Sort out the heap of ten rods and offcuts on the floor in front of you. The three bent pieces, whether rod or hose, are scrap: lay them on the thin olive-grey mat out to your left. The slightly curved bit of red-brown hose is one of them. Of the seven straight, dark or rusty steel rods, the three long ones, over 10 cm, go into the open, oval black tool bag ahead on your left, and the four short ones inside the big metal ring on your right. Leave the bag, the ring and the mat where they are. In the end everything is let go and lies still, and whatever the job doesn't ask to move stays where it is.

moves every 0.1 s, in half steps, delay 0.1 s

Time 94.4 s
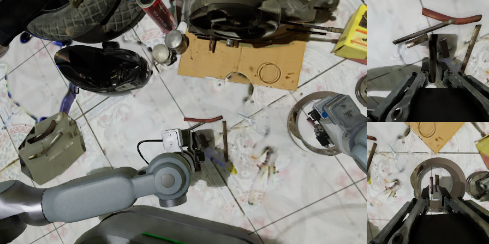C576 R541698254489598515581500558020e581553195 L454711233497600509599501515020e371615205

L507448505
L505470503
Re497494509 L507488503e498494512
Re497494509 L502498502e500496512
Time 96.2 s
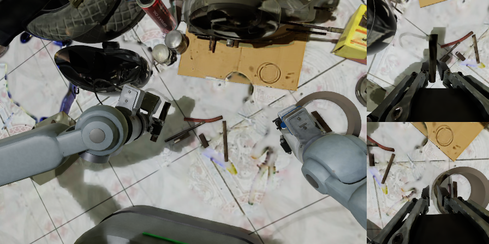C576 R518699250488597519585500553021e577559201 L429692260506600507588499453020e345585228

R403504476503504504505 L407456599504554501490
R401504476503504504500 L392458605505558505490e497292606
R401504476503504504500 L386470602503556508490e508342566
R403504476503504504500 L390478601503554506490
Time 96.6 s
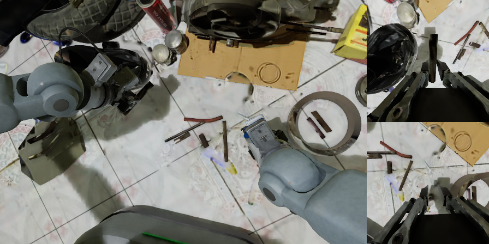C576 R499700246488597522587500550026e572567205 L413684278510599506562498421020e341554245

R406504478503506504500 L402494591503550504490
R406504478503506504500 L412504586503544504490
R408504477503504504505 L432536563501532504490e541482532
R412504479503504504505e461560498 L448560548501522504490e547512533
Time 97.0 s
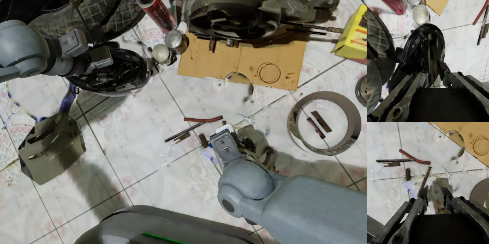C576 R481701242487596525588500547027e564577209 L397686293511599503534499406020e345545250

R422506481503504504505e462558491 L469582521501512504490
R429508482503504504500 L481594507
R446516492 L491592495
R457522498502502502500 L496582499
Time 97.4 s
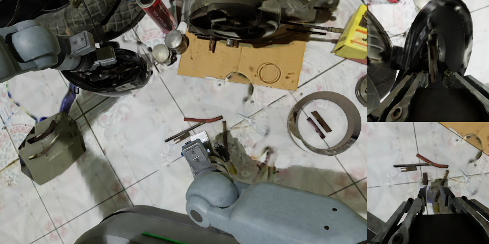C576 R466702238485595527589501545031e557586209 L394702295510599503528500404020e353552254

R478526503 L495560505
R489526506 L496548501
R497520507 L496530503
R499516506 L498520500
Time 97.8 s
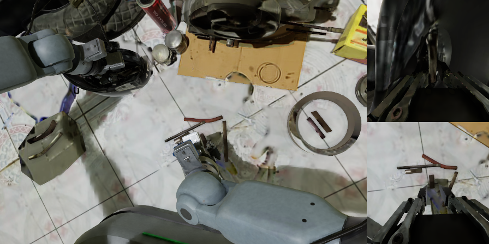C576 R463707239485595528590501544031e552590210 L394712296509600503528500404020e358560254

R498508502 L500510500
R500504502 L502506500
hold
hold
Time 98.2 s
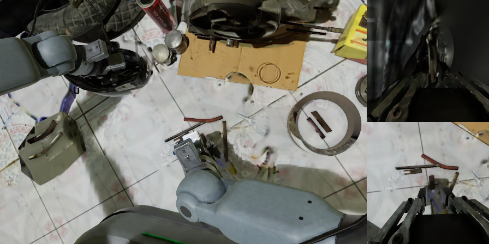C576 R463707239485595528590501544031e551591210 L393713296509600503528500404020e359561254

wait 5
R498516502 L500500500500500500514
R495534505502496500500 L500500500500500500512
R497538507 L500500500500500500510
R501536506
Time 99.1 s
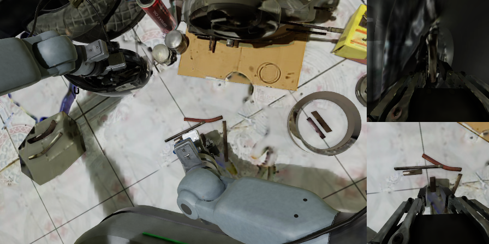C576 R462712240485595528589501546031e549592211 L394713296509600503528500404030e358561254

R501528508 L498484500
R501522506 L498468500
R502512502500500500469 L498428502
R502504500500500500469 L498400500
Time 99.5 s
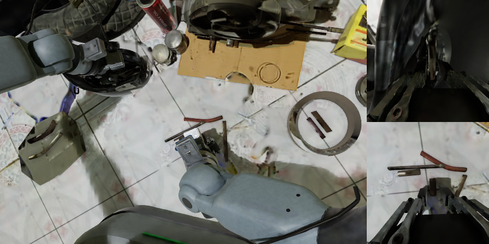C576 R462716242485595529589501545022e547594211 L393707296509600502529500404030e355556254

R502502498500500500479 L503388504
R502502498500500500485 L506394501
R502492498500500500485 L506420497
R502484498500500500485 L504444497
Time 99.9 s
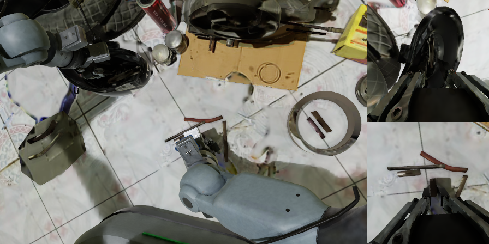C576 R461716242484595529589501545017e548593211 L394686297510599503529500404030e348543252

R502466498 L499474496
R502452500 L498490498
R498446502e523488491 L496500499
R496448501e520492487 L496500499
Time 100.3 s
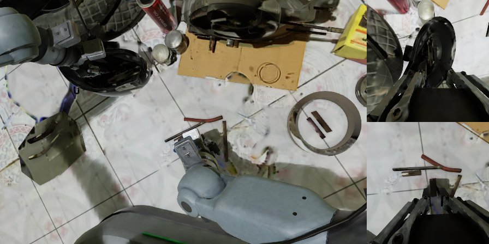C576 R462708242485595529589500546017e550591210 L394684296510599503529500404030e346540251

R496470499 L496500501e509488507
R497488496 L494500501e509488507
L494498503
L496498503
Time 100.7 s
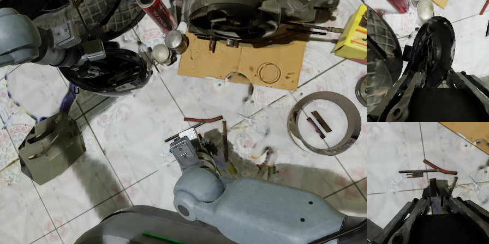C576 R461705242484594529589501546017e552591209 L394684296510599503528500404030e347539252

hold
hold
hold
hold
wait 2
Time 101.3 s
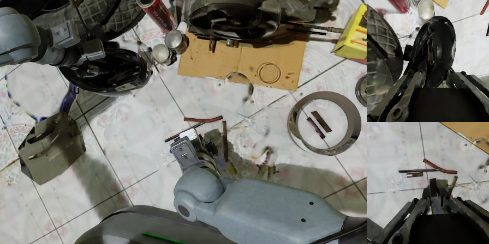C576 R462704241485595528589501546017e554589209 L394684296510599503529500404030e347538252

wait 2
R512496502498498498490 L505500493500498498500
R525492504 L512500486
R550484509498498498490 L526500474501498494500
R566478508498496498490 L541500464503498491500
R595478512496494499490 L555502445502498490500e491500493
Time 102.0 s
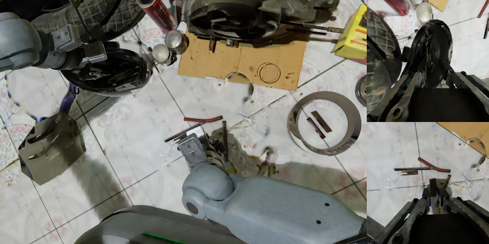C576 R471702243486595526588500547017e559584207 L397683293512599505531501405030e346539251

R609478514496492499490 L567502433502496488500e493502493
R626486518495494497490 L574506424502496486500
R626490516495494497490 L577512422502496484500
R630496517495494495490 L580524415502496484500
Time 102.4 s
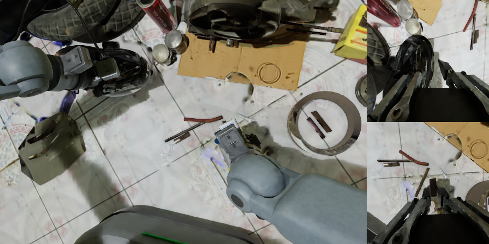C576 R494698245485596522586502552017e571571202 L411684281521597509534501406030e344541249

R634498519495494495490 L579530420504496485500
R630498519495494495490 L577538418502496486500
R632498519495494493490 L579540418502496486500
R620500517495494495490 L575542422502496486496
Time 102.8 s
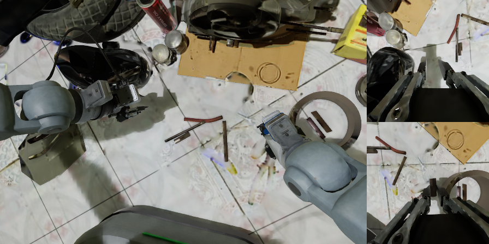C576 R519698249487598517583501556017e578560196 L426691267530594514538502407030e345551249

R610504516495496495490 L573542422502496486500
R580530510 L566538430502496488500
R554554508 L563536432502496488500e516572485
R524568498 L555536447502496490500e518566483
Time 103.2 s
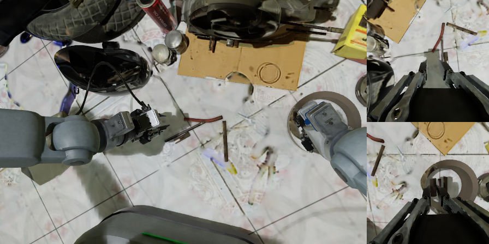C576 R535702252488598516582501557017e580558195 L440698254538591518540501409027e350563248

R511570494 L546540459501498494500
R505558495 L534534481
R505548495 L523530495502498498500
R506532497 L512524502
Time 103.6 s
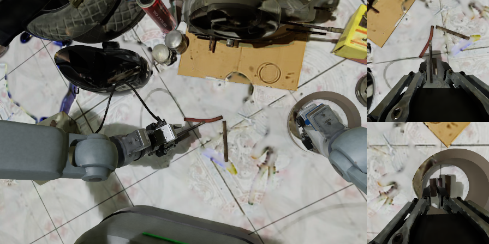C576 R536713252489598516582500557017e576563199 L447705249541589519542501409027e354572247

R501522496 L508520501
R502512498 L504510501
R500506498 L502504500
R498504498
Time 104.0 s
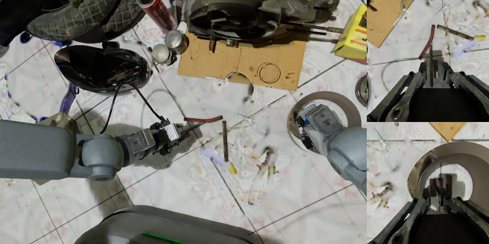C576 R536716251489598515582500557017e575565200 L447707249541589520542501409027e356574247

R497504496
R497502496
R499502496
R499502496
R499502496
R499502496
R500502498
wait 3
R500502498498498500514 L507516507
R500502498498498500510 L514530512
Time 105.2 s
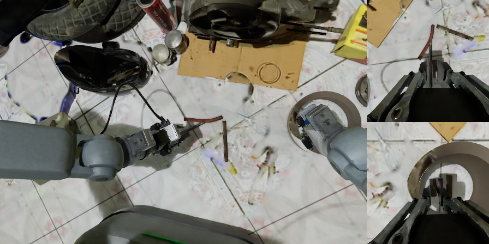C576 R536716251488598515582501558017e575565200 L448708249541589519542500409027e357575247

R500502498500498500508 L514536512
L509534509
R500482502 L507528507
R500464502 L507520505
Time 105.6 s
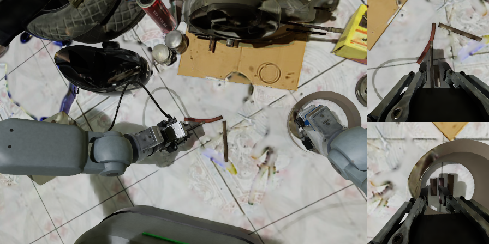C576 R536715250488598514581501558026e576564199 L451715251541589519542500409027e360579247

R501434506 L503510504500498500474
R497414507 L500504500498498500474
R493422507 L500502500498500500483
R491440507 L500500502500500500493
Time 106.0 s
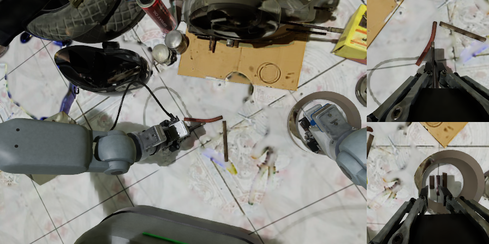C576 R537702250488598514581501558026e580557196 L451716251541589519542500409009e362580247

R493468505 L500490502500500500493
R497488507e499484510 L500480500500500500493
R499496504e497488519 L500462502
R501498506 L501448504e469478496
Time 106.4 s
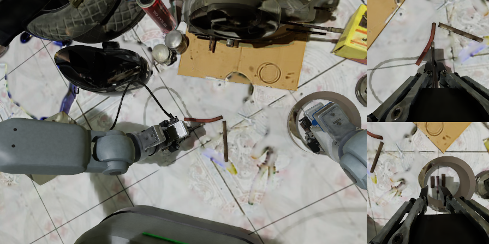C576 R536698250488598514581501558026e581553194 L451713251541589519542500409009e360578247

R501498504 L503442504e467476495
R499498504 L505444503
R499498504 L506464501
R499498504e498494510 L505484503
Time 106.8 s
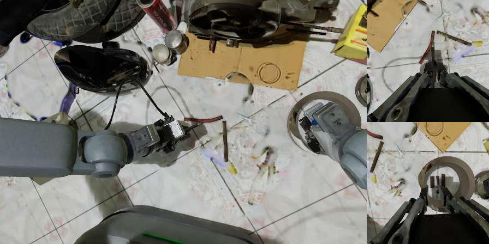C576 R536698250488598514581501559026e581552196 L451704251541589519542500409009e355575246

R499498504e498494510
R499498504
R499498504
R499498504
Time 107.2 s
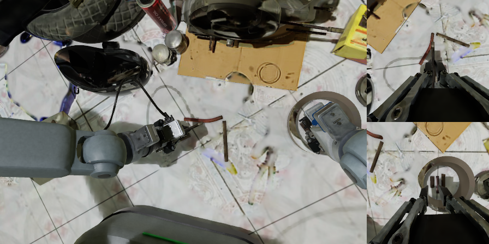C576 R536698250488598514581501558026e581552197 L452703251541589519542500409009e355574247

R499498504
hold
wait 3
R490500499500496500500 L491496507
R478502499502492500500 L480490515500502502493
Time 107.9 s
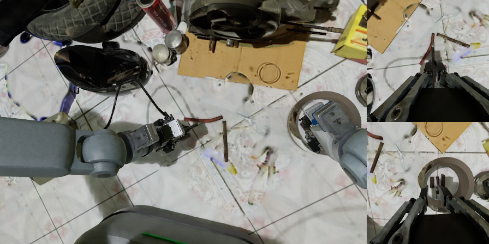C576 R536698251488598515581501559026e580552197 L451703252541589519542500409009e354572247

R455504499502482502500 L459478534501504504493
R438504493503474504500 L444470547499504504493
R414506491503466506500 L423460568499506504493
R400506491503460506500 L414454575499508504493
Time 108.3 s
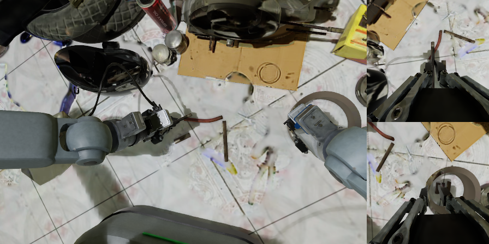C576 R524699251484598515570500572026e577554202 L441697260540590516539499408009e347564246

R385506491503454508500 L403450585501506506493e440436475
R383508491505452507500 L402450587501506508493e445444470
R383508491503452508500 L400456590499504506493
R383508489501452508500 L403458595499506506493
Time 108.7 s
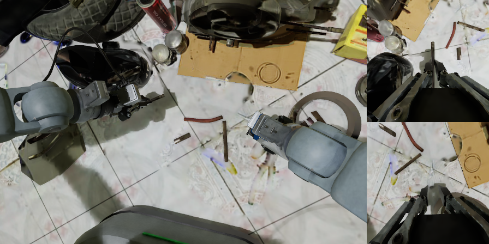C576 R497700249473596510538501593026e568558215 L419687278536592512534499406009e337551242

R388508494503454508500 L398476592501506508493
R390510494503454506500 L398490590501506508493
R390510492501452506500 L410514574499504508493e500504500
R388508496501452508500e431530551 L418528571501502508493e509520505
